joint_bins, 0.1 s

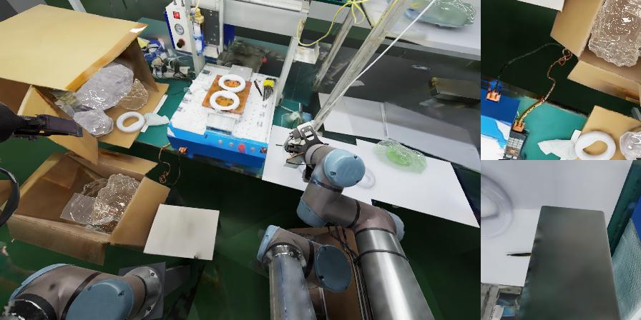R joints 62 -127 148 -154 -80 -10, 403 -320 240, 67 -17 -72, 25 97 0, 60. L joints 71 -127 112 -102 -82 -16, 368 358 424, 49 -2 -87, 1 100 -2, 88. Camera 73 -1 760, 48 -13 -87, -13 -99 8

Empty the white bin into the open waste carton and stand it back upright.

131 128 126 130 125 132 60 128 128 128 128 128 128 255
